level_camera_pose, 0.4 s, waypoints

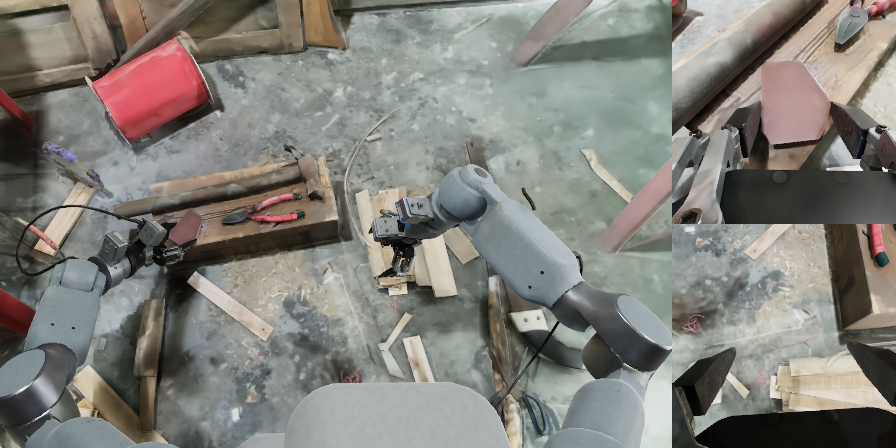R 90 1244 431, -50 86 -9, -18 0 98, 101. L -340 1334 515, 51 62 60, 76 0 -65, 61. Camera 1441, 1 93 37, 100 -1 0
R523811358450586491482500598101 L415833379551562560576500435061

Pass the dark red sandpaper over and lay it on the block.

L415834379551562560576500435078
